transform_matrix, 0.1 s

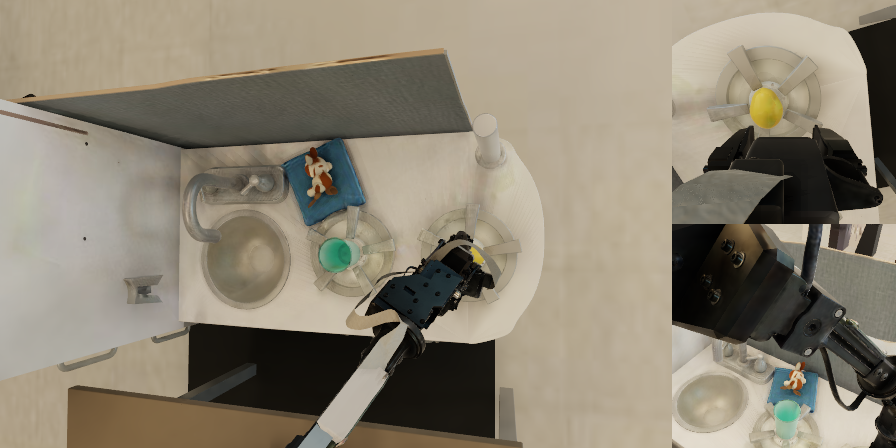R 308 -190 92, 0 1 -100, -97 25 0, 55. Camera 353 -246 732, 2 31 -95, 2 -95 -31
matrix: -0.252 -0.968 -0.001 0.308 -0.968 0.252 0.008 -0.190 -0.008 0.003 -1.000 0.092; gripper: 0.055

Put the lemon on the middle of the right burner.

matrix: -0.251 -0.968 0.017 0.292 -0.968 0.251 -0.002 -0.183 -0.002 -0.017 -1.000 0.114; gripper: 0.056
